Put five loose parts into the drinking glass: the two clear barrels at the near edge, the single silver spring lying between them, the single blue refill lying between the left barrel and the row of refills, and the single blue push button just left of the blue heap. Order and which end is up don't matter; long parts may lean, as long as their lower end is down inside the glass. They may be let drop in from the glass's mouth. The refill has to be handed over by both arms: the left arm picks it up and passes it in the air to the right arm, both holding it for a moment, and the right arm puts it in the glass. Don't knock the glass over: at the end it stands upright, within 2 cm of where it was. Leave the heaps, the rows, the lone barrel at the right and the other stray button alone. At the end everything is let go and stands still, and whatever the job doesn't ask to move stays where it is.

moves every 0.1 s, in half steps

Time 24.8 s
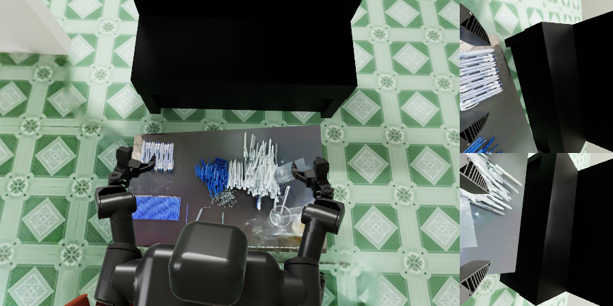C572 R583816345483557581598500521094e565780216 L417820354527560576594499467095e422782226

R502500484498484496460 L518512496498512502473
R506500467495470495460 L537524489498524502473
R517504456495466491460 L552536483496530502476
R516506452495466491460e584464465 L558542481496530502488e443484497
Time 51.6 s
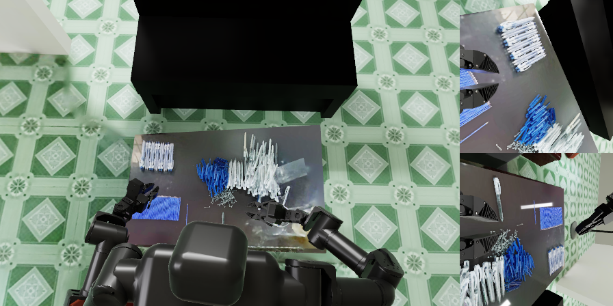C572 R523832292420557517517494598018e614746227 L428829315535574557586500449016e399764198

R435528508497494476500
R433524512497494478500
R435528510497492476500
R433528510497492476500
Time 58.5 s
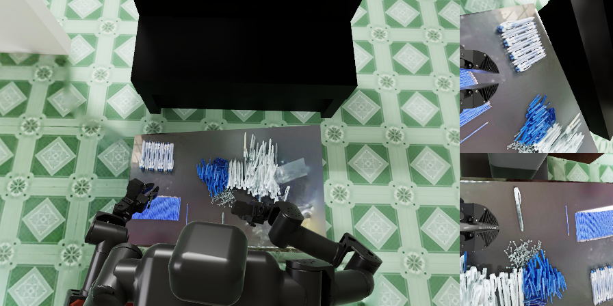C572 R519831287457590507514499599003e606756233 L428829315535574557586500449016e399764198

R562466498503508510498
R564466498503508508498
R564466496501508508498
R562466498503508510498
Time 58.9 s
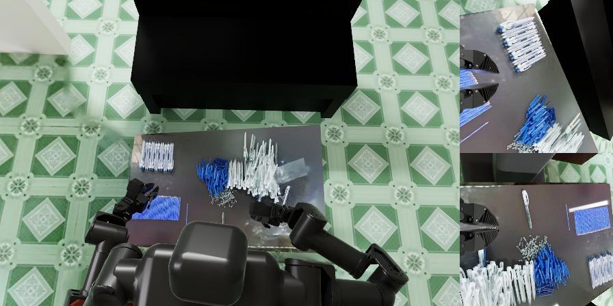C572 R531824286451586511519498598003e616742224 L428829315535574557586500449016e399764198

R566468500503508510498
R570476497501508508498
R577484501501510506498
R576496499501508506498
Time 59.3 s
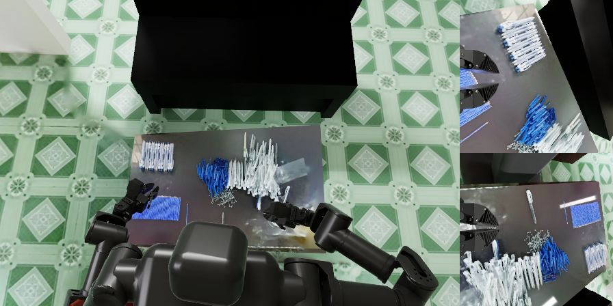C572 R544818286445582515525499597003e624721223 L428829315535574557586500449016e399764198

R574506497501506506498
R550510496500506504498
R541514493498506502498
R533510494499506506498
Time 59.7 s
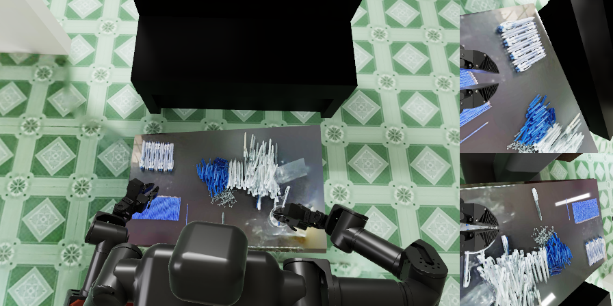C572 R552819285443580517528499596003e625708228 L428829315535574557586500449016e399764198

R540512497500506504498
R524510497
R512516499500504502498
R502516500501504506498
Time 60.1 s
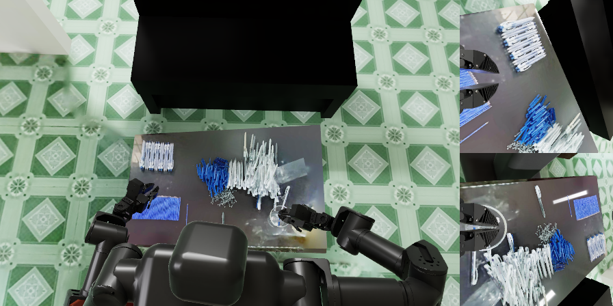C572 R557821285441578520531499595003e625708228 L428829315535574557586500449016e399764198

R502520498499504506498
R504516500
R502514502500504502498
R500514502
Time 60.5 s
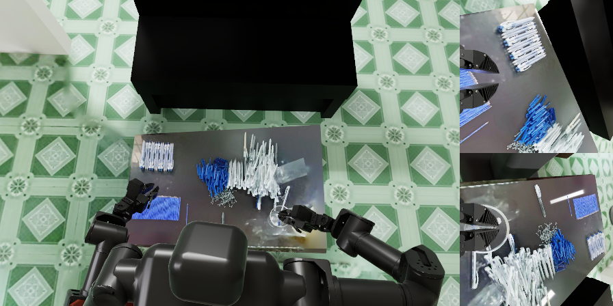C572 R558824285440577520532500595003e625712226 L428829315535574557586500449016e399764198

R500514502
R502510502500502502516
R502504504500500502516
R500502502500500500513
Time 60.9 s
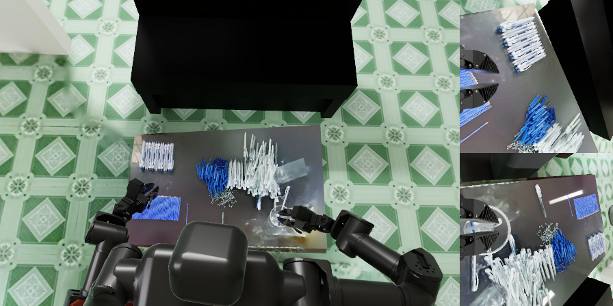C572 R558826284439577520532501595014e625714224 L428829315535574557586500449016e399764198

R500500504502502500505
R499498504
hold
hold
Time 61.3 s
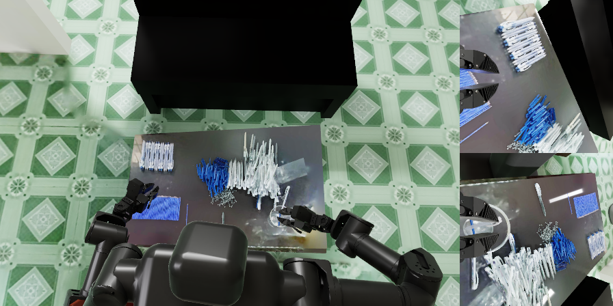C572 R558826285439577521533500594017e625714224 L428829315535574557586500449016e399764198

hold
R492484499502484498509
R482466500505468493509
R465470508509464491507
R451484508509464493500
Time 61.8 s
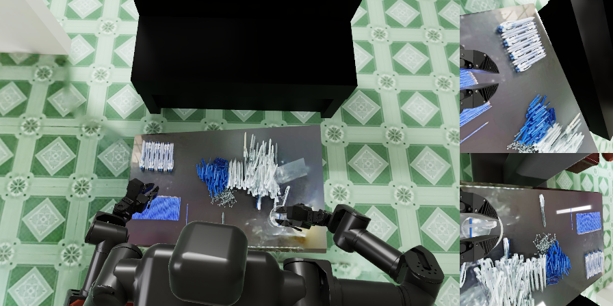C572 R553822284440580510512496599025e625717224 L428829315535574557586500449016e399764198

R440496507507464495500
R443502511507464493500
R443512511507466495500
R445520509507464495500
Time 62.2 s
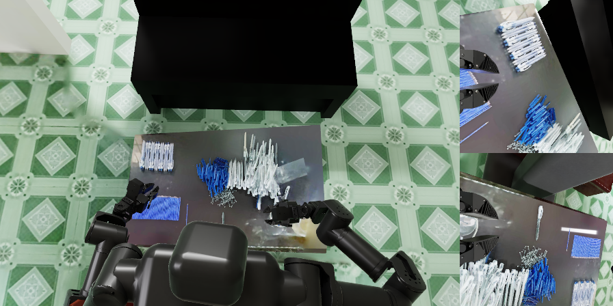C572 R542824284444583497484493598025e620735222 L428829315535574557586500449016e399764198

R451528508507464493500
R451528508507464493500
R450530506507464493500
R452530504507464493500
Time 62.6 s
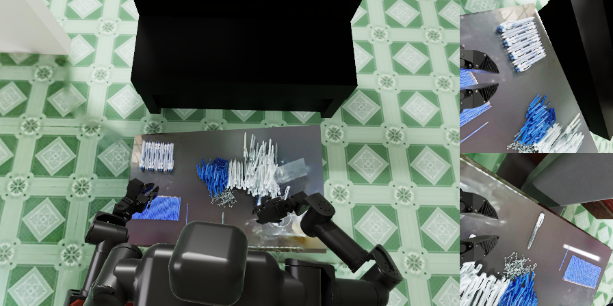C572 R534830285450586488461490592025e613748226 L428829315535574557586500449016e399764198

R452532504505464493500
R452532504505464493500
R452532506507464493500
R454532504507462493500
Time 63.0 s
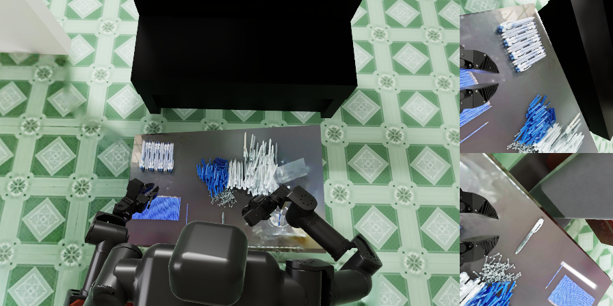C572 R524836285459589480438489578025e604758235 L428829315535574557586500449016e399764198

R454532504505462493500
R454532504505464491500
R454532504507464491500e441532546
R454532504507462493500
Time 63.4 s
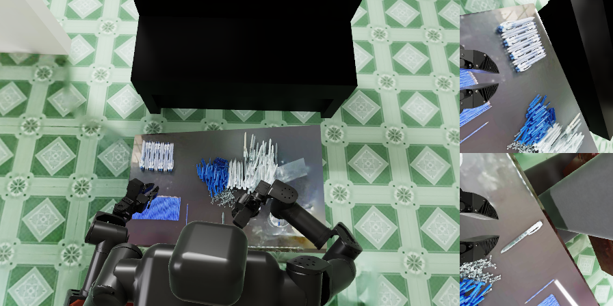C572 R514843285471592474417490555025e592765246 L428829315535574557586500449016e399764198

R454532504505462493500
R458532505505464491500
R474520503503478494500
R480516502503482494500
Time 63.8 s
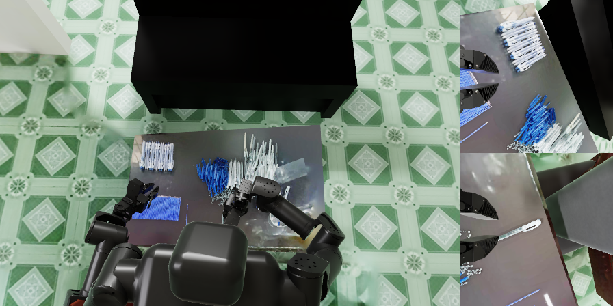C572 R507848285482594471407493536025e582768254 L428829315535574557586500449016e399764198

R480518502503478494500
R472516501503476496500
R488512503503486496500
R490510501503486496500
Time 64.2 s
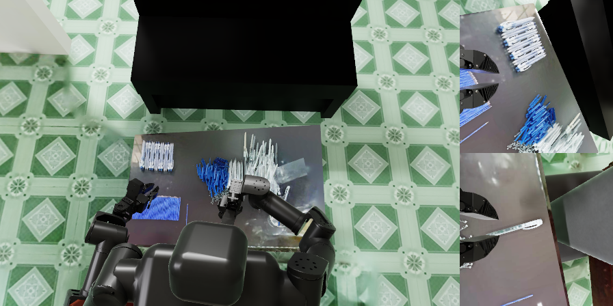C572 R503851285488595472403495523025e576769259 L428829315535574557586500449016e399764198

R490510501503482496500
R486508502503480496500
R490510503501482496500
R490510501503478496500
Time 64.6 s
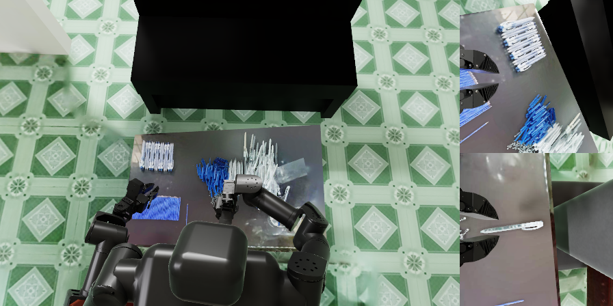C572 R500853285495596472400497509025e571768263 L428829315535574557586500449016e399764198

R490510503505472493500
R490506503503476494500
R497502504502490498500
R502502504
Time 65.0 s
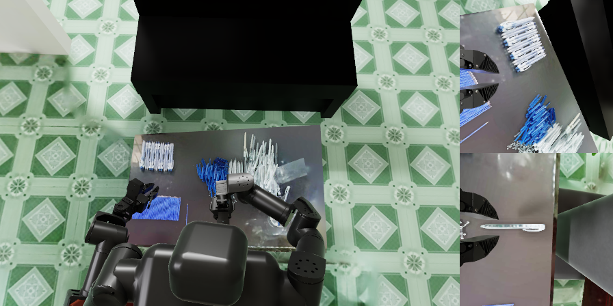C572 R499853285500596474400500497025e566767266 L428829315535574557586500449016e399764198

R504502501
hold
hold
R503516490
R503532477
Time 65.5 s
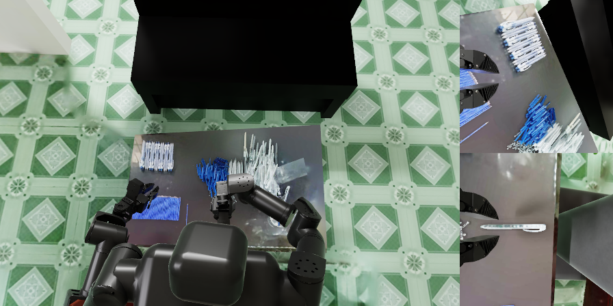C572 R499855285500597474400499497025e566768266 L428829315535574557586500449016e399764198

R504540469
R505538473
R502532486
R499526494
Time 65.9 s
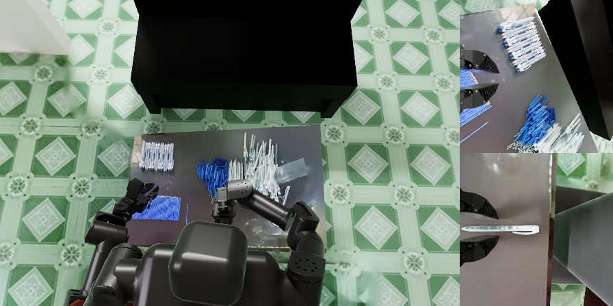C572 R500862281500597474400499497025e566769264 L428829315535574557586500449016e399764198

R500514498500500498474
R500504498500498498474
R498500498500500500482
R498502498500500500492
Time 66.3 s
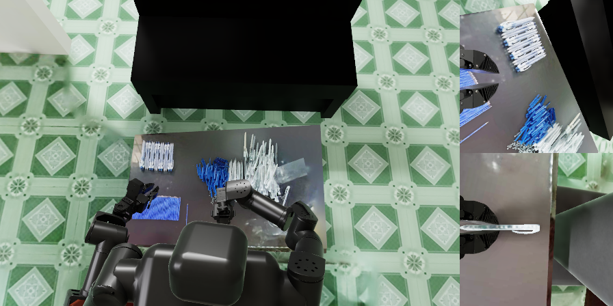C572 R500863281501597474400500497008e565769264 L428829315535574557586500449016e399764198

R500502498500500500492
R500502498500500500492
R500488500
R500476500
R498456500
R498444502
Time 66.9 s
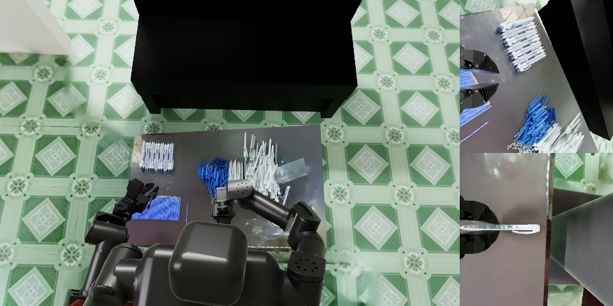C572 R500858280502596474400501497008e567769264 L428829315535574557586500449016e399764198

R496464502
R496488502
Re505494507
Re505494507
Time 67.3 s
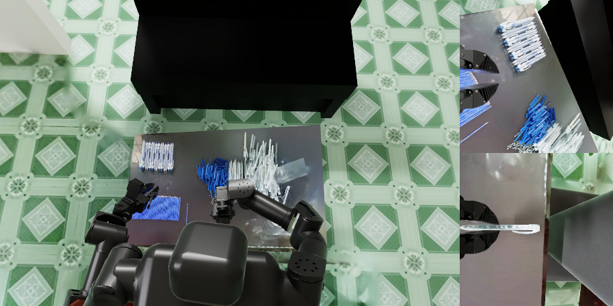C572 R499855280501597474400500497008e568769264 L428829315535574557586500449016e399764198

R502496504
hold
hold
hold
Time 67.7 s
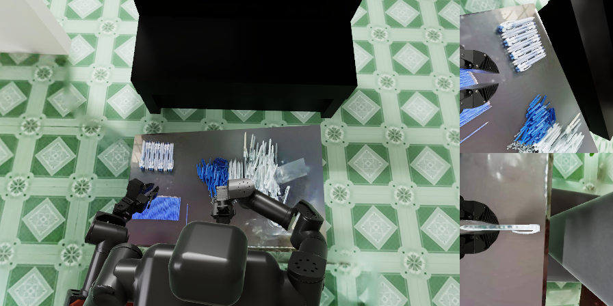C572 R500854281501597474400500497008e569768264 L428829315535574557586500449016e399764198

hold
hold
R512488501493512509492
R524476501488524518492
R537470505486530520492
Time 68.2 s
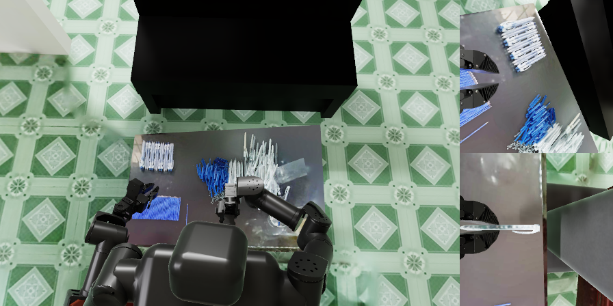C572 R503851281490594469401492508008e576767262 L428829315535574557586500449016e399764198

R532464502485530522492
R535464504485530522492
R537464504484528520492
R536464502484528520492
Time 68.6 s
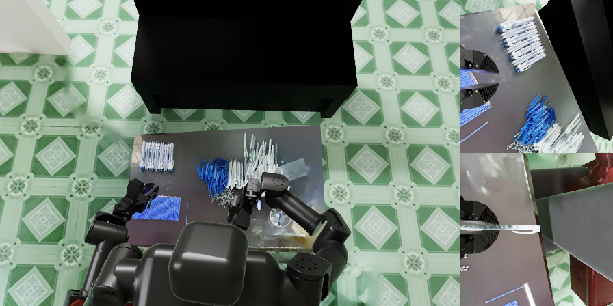C572 R509844281468587462407479530008e588764256 L428829315535574557586500449016e399764198

R536464502487528522492
R538466501486530520492
R536466502484530520492
R536466502484528520492
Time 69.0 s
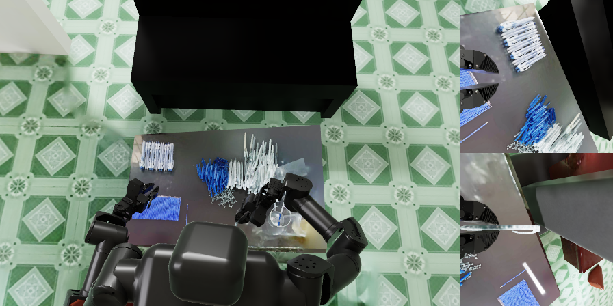C572 R516836281447576462420470552008e598760249 L428829315535574557586500449016e399764198

R541468503484528520492
R541468503484530520492
R541468503484530520492
R540468501484528520492
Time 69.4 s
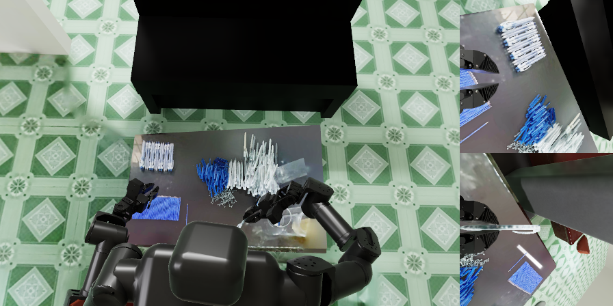C572 R523828282429562467438466570008e605755242 L428829315535574557586500449016e399764198

R538468501484528520492
R538468501484530518492
R540470501484530518492
R542470501484528520492
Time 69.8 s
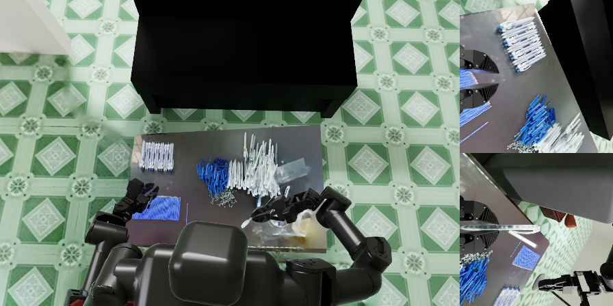C572 R530820283415547478459467585008e610751236 L428829315535574557586500449016e399764198

R542472501484528520492
R544476501484530520492 L515512490492492503500
R546480500482530520492 L530524478485486506500
R550488500482528520492 L551528470482484504500
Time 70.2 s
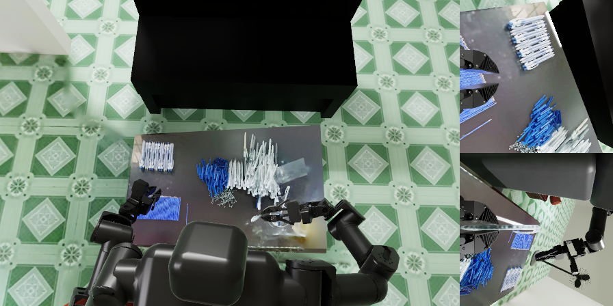C572 R539814284405531493484472595008e612749231 L431833311528579554589499455016e403766199

R552494500484528518492 L555530469482484504500
R554500497482528518492 L558532467482484502500
R554502497482528520492 L557530469482484504500
R550508496484528520492e484522470 L556532467482484504500
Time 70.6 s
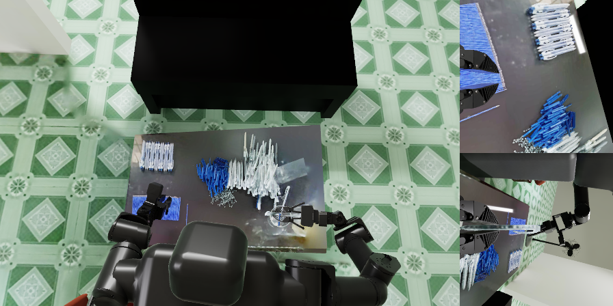C572 R550812285402516510507483598008e611751226 L440840304518587545594497467016e414772201

R548508496482528520492 L557530469482484502500
R538520499482530520492 L554534467482484504500
R526532499486526518492 L549534470484484504500
R509528495491516511492 L536522479490490501500e533508508
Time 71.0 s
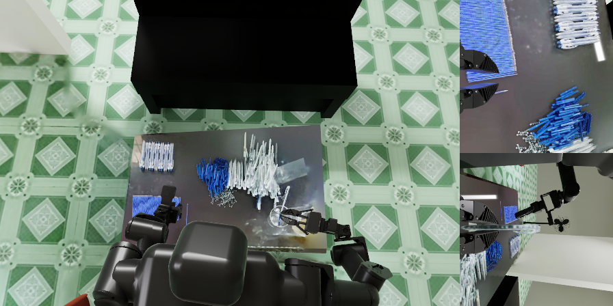C572 R556816285404505527527495596008e606757222 L450847297511592537598496478016e428777202

R504524498495510507492 L526518485490492501500e524508513
R504522501495508507492 L516520486488490503500
R498522498495508505492 L522520485488490503500
R502514500498506502492 L515512492492494503500
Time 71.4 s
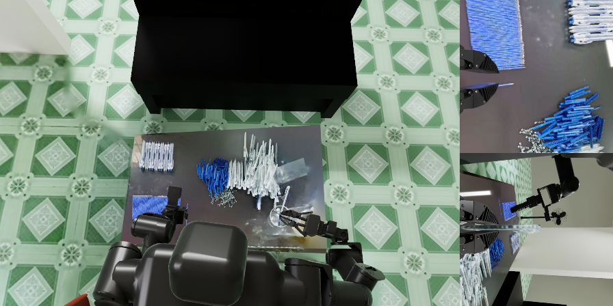C572 R557820285405502532532500595008e602761221 L454851294507595531599497485016e434778204

R502512498 L513510494492494501500
R500512500 L511510493490492501500
R500510502 L503510494490490503500
R500508504 L501510496492490503500
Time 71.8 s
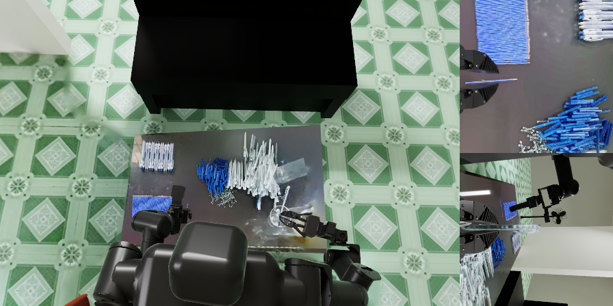C572 R557822285406502533533500594008e600763221 L457852292504597525600498491016e435779208

R500504502500500500520 L503510496490490503500
R500502502500500500520 L503510496488488503500
R502502502500500500517 L502510498488488503500
R502502502500500500507 L500508500492492503500
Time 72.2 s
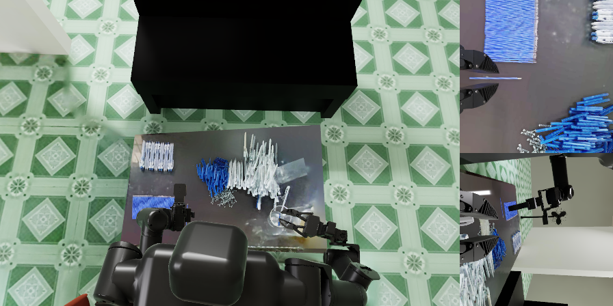C572 R557822285405502532532500595026e600764222 L458854291501598517600500498016e435781212

L498504502
L497500504
L498500502
hold
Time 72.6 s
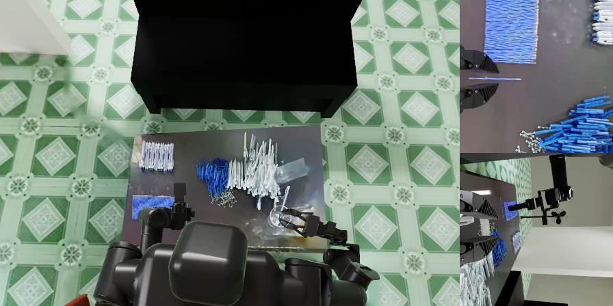C572 R557822285405502533533500595026e599764222 L458854291500599517600500499016e435781213

hold
hold
L501514510
L500528520
L501534526e458504531
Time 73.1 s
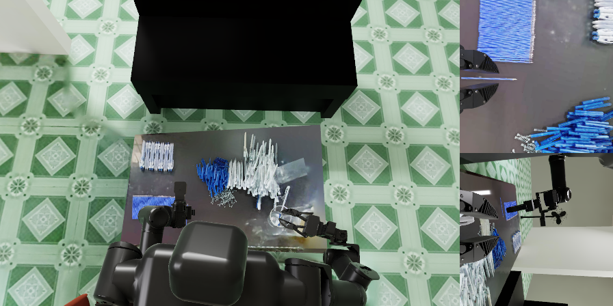C572 R557822285405502533533500595026e599764222 L458858294501599517600499500016e433781216

L503534526500504500500e452504534
L500530514
L503522506
L500516500
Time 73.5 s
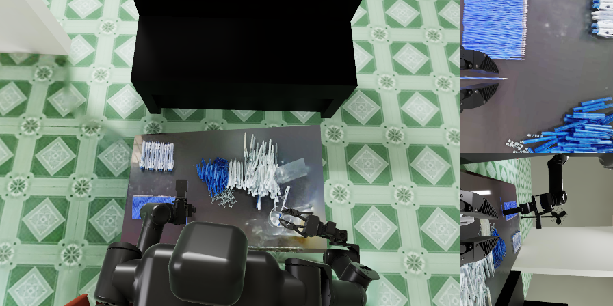C572 R557822285405502533533500595026e599764222 L458863296501599517600499498016e427782220

L500510500e463496511
L500506500500500502484e465496508
L496504499500502502484
L498504496500500502489
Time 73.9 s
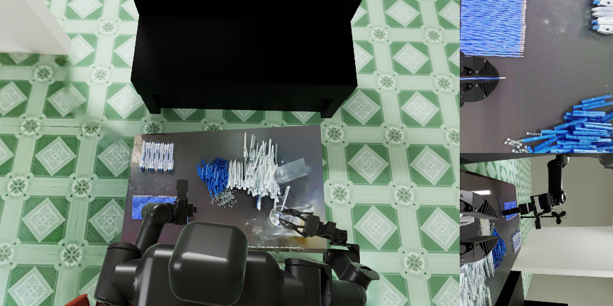C572 R557822285405502533533500595026e599764222 L459863297502598517600499498002e423781222

L492504497
L494504497
L494504497
L494490497
L494478497
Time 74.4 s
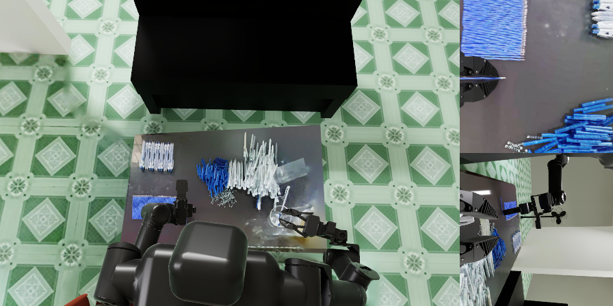C572 R557822285405502533533500595026e599764222 L458863296500598517600501498002e423781221

L500458500
L500446500e484498502
L500464502e478496505
L496490500
